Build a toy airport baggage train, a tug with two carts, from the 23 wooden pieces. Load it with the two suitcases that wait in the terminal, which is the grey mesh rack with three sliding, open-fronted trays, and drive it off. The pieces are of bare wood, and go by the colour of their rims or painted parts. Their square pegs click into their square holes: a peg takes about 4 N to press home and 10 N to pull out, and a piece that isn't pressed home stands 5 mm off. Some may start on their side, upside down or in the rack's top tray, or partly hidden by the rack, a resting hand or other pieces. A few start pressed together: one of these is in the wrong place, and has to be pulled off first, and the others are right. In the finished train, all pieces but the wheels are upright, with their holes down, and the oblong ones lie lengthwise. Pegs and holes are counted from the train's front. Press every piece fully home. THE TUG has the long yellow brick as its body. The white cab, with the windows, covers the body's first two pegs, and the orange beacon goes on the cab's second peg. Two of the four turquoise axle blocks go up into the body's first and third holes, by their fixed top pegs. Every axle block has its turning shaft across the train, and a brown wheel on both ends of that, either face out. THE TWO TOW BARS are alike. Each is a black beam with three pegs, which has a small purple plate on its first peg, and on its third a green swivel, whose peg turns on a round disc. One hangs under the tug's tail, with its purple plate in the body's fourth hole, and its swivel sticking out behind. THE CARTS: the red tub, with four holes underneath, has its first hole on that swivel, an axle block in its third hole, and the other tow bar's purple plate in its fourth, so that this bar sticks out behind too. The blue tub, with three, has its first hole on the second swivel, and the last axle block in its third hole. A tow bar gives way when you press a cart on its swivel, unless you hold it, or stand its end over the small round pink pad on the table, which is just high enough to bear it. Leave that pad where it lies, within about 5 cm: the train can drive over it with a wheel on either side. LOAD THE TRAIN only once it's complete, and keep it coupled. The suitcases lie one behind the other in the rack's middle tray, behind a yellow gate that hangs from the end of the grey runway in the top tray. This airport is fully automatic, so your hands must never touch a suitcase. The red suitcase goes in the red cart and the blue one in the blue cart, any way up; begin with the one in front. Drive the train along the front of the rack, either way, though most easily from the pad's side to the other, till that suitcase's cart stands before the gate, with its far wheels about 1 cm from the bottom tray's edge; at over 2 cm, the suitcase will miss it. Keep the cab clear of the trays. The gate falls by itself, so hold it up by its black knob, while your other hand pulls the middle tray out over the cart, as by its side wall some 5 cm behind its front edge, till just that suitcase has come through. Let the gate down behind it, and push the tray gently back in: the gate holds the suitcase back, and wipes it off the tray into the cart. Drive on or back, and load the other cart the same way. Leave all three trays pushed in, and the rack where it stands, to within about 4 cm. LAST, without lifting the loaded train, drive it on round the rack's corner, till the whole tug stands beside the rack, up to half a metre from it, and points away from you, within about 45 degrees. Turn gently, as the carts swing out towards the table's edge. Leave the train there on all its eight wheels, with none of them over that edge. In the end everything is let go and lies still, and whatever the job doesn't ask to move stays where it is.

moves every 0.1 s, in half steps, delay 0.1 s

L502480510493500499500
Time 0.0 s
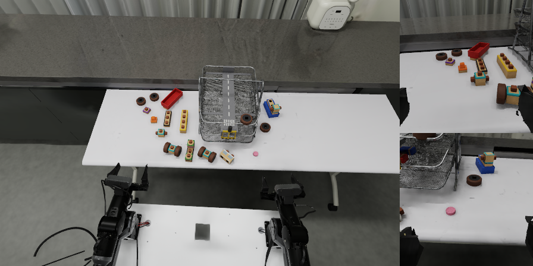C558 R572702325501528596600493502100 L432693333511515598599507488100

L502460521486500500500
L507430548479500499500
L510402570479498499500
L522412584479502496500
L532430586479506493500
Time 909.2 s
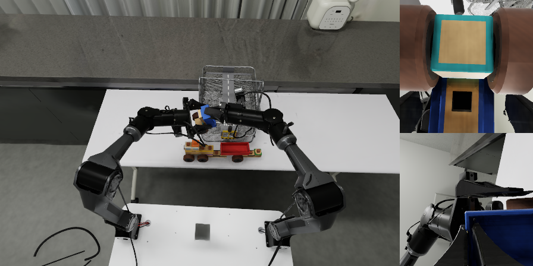C558 R500651365408520533528593523004 L506661366595523519485482597076

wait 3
L487498496
L474496495
L456492488
L446488479
L440488473
L440490473
L440498476497500509500
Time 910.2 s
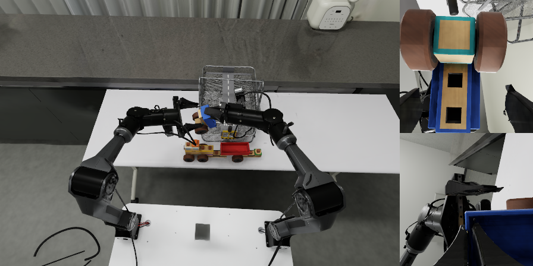C558 R500651365408520533528593523004 L497658366595522521482481597076

L441506477495494514500
L445520462489492526500
L446530446485492533500
L446540440481490537478
L442544442480488539478
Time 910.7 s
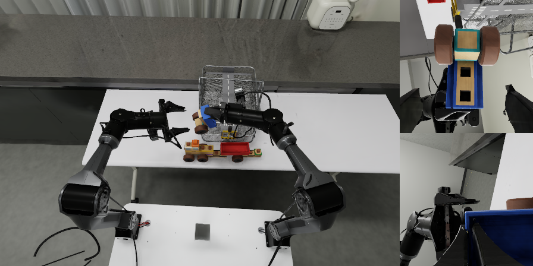C558 R500651365408520533528593523004 L485658360590535526480481596071

L437548451480482539488
L432548458480476539500
R512478487500500494497 L431548471483472539500
R523458475500498489497 L430548480484468537500
R540444464498502482497 L455558504485480533500
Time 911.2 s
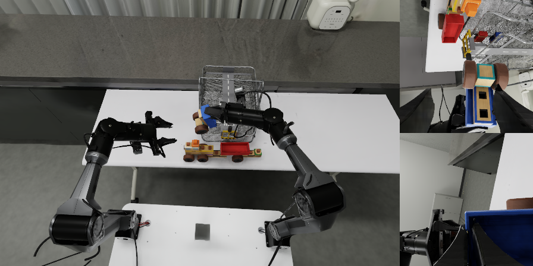C558 R501649364408521534530593522004 L473663349575558531472484595054

R554440458499504477497 L481566526484494532500
R554450463498508476497 L497564538485502527500
R563484483499514475497 L510572551485508527500
R575512502499518472497 L520580558484512529500
R572526514499520475497 L521576556488510527500
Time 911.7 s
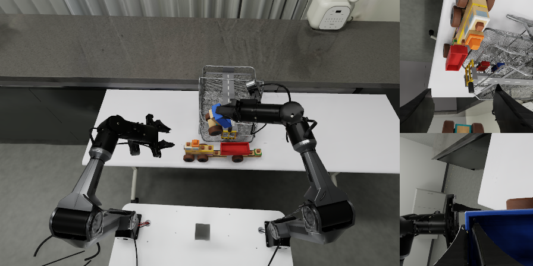C558 R511639356413535534544587522004 L472672350565573524476490597054

R573532522502520474497 L524578553489512529500
R576536528505522474497 L530582550492514528500
R573536531506522476497 L528582546494514530500
R576540534506522473497 L529586542496514530500
R577542532506522473497 L531586540496516530500
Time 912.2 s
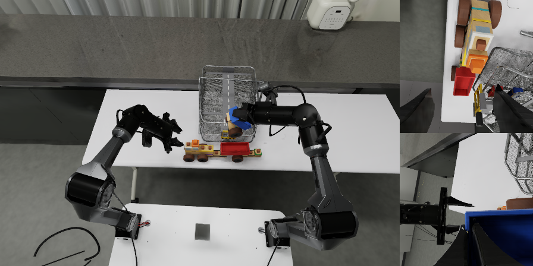C558 R525644357425550543561577518004 L480685357555583508490497599054

R577542532506520473497 L531584537498516528500
R583546529506520470497 L525578532501514528500
R587550528506520467497 L522570526503514525500
R578548525505518469497 L516558524506512522500
R580552521503516467497 L505538521507508515500
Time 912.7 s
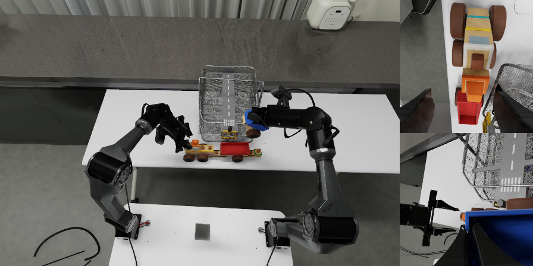C558 R539652359440562551576564513004 L488699360544590497501503600054

R585554518503514465497 L493522519507504513500
R581552516502514466497 L488514516509502511500
R581556511501512465497 L486512514510500510500
R582560506498512465497 L486512512509500508500
R581558505496510466497 L486512512509502508500
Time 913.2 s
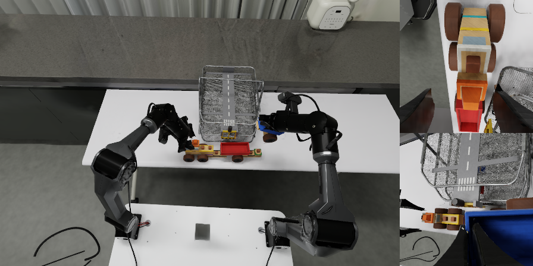C558 R553660358456573553588547508004 L489701361542591496503503600054

R581562502495510465497 L486512512507502510500
R583566497493508463497 L485512510507502510500
R580564494492508465497 L485512510507502510500
R582568498491508463497 L486512512509502508500
R582572498489508465497 L486512512509502508500
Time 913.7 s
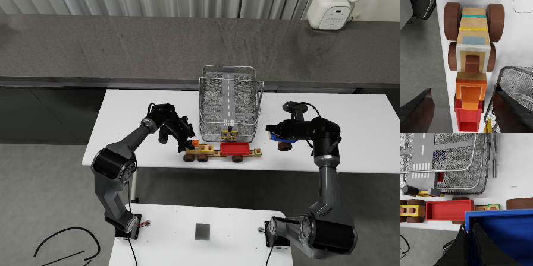C558 R565671354472583548595530503004 L489701361542591496503503600054

R578568502492506468497 L486512512507502510500
R573574517495508470497 L486512512507502510500
R567580531498508473497 L486512512507502510500
R563584538501508476497 L486512512509500508500
R562588537501506476497 L486512512509500508500
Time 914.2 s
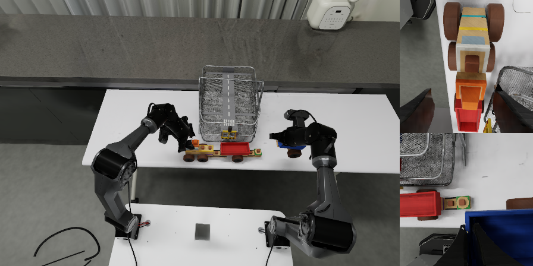C558 R574683354485589544598517499004 L489701361542591496503502600054

R557584533502506474497 L485512510507502510500
R553574528501504476497 L486512509507502510500
R549564524502502477497 L486512509507502510500
R540546519502500480497 L486512512507502510500
R537540516504500482497 L486512512509500508500
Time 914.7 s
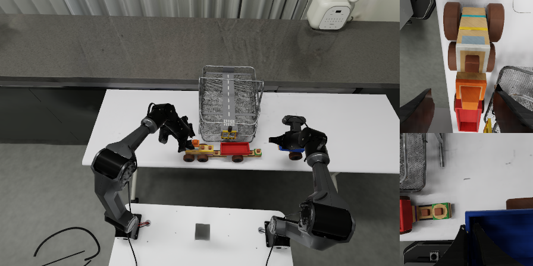C558 R580696357493590543599510495004 L489701361542591496503502600054

R537536513502500483497 L486512512509500508500
R536536512502498483497 L485512510507502510500
R534534510501498482497 L485512510507502510500
R534532510501498482497 L486512509507502510500
R534532510502498483497 L485512510507500510500
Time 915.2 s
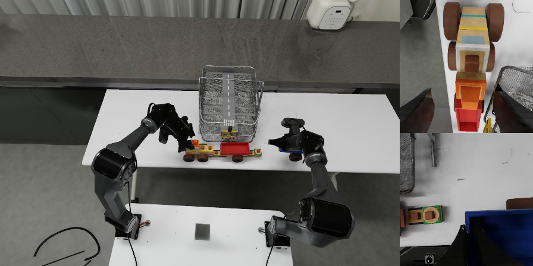C558 R582701358495590544600508495004 L489701361542591497503502600054

R531530511502498483497 L485512510509500508500
R530528509502498483497 L485512510507502510500
R530522509501498484497 L485512510507502510500
R527518509502498486497 L486512509507502510500
R524514509502498486497 L486512512509502508500
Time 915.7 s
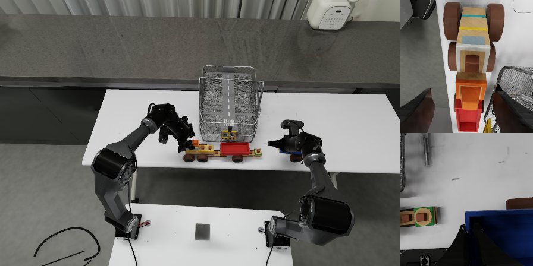C558 R583704358497590543600506495004 L489701361542591496503503600054

R526512508502498486497 L486512512509502508500
R524512506501498487497 L485512510507502510500
R524512506501498487497 L485512510507502510500
R524512506501498487497 L485512510507502510500
R524512506501498487497 L485512510509502508500
R524512506501498487497 L486512512509502508500
R524512506501498487497 L489510509507502507500
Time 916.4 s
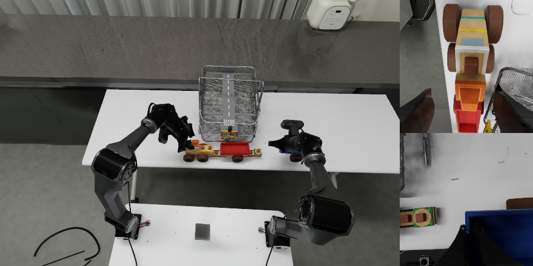C558 R583704359497590543600505495004 L489701362541591497503502600054

R520510505503498489497 L489510506506502506500
R513506504503498491497 L489510506504502507500
R509502503 L489510506504502507500
R506502503 L490508507506502506500
R504502501 L490508507506502506500
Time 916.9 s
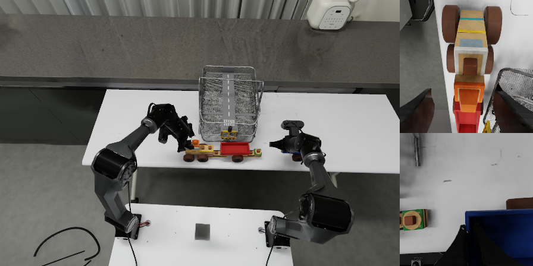C558 R586705359501590544600501496004 L489701362541591497503502600054

R504502501 L490510507506502506500
L490508507506502506500
L490508507506500506500
L490510507504500507500
L490510507506502506500
L490508507506502506500
L490508507506502506500
L490508507506500506500
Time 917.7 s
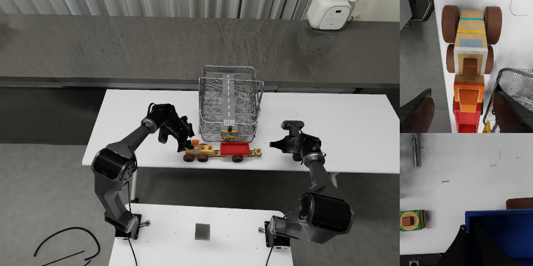C558 R586706359502590544600500496004 L489701362541591497503502600054

L490508507506502506500
L490508507506502506500
L490510507504502507500
L490510507504502507500
L490508507506502506500
L492508506506502506500
L492508506506502506500
L492520509509502508500
L492530512509502511500
L497546511507502510500
L503552511506500508500
L502546510506500508500
L502538507506500506500
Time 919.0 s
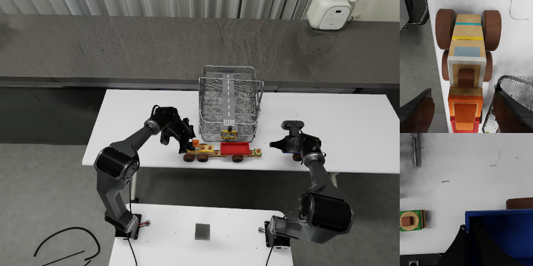C558 R586706359502590544600500496004 L490707363539592498503500600054

L502534507506502506500
L502532507506502506500
L503530506504502504500
L502524504504502504500
L500522503504502504500
